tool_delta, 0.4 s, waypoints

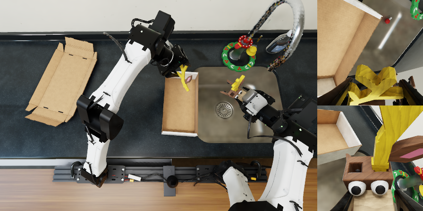R 293 587 197, -46 49 74, 52 -53 67, 42. L 88 589 303, 66 75 -6, 71 -59 37, 54. Camera 780, -1 96 26, 100 1 0

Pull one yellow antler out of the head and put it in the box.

R500500500500500500493 L517480522514510456494
